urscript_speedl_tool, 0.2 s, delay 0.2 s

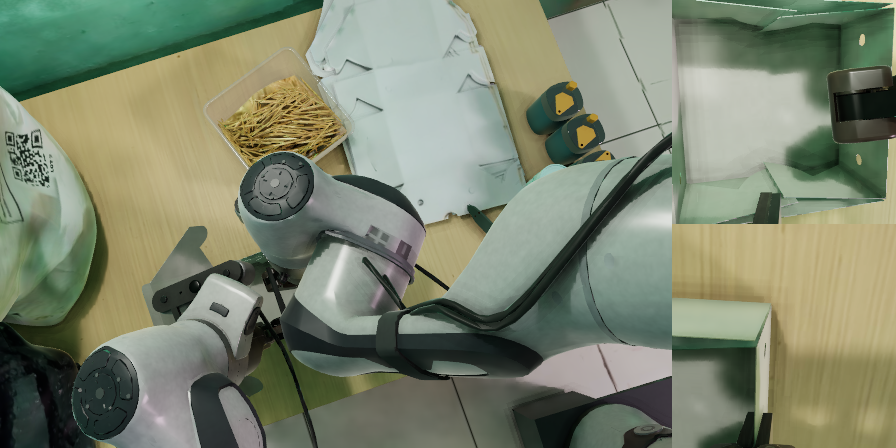R -34 820 47, 7 98 -17, 92 1 40, 3. L -88 786 -31, 28 95 10, 89 -30 34, 1. Camera 869, 0 99 15, 100 0 0

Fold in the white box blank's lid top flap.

speedl(in_tool([0.000, 0.000, 0.000, 0.00, 0.00, 0.00]), a=5) # right
rq_move(255) # right
speedl(in_tool([0.001, -0.001, -0.001, 0.00, 0.00, 0.00]), a=5) # left
rq_move(254) # left
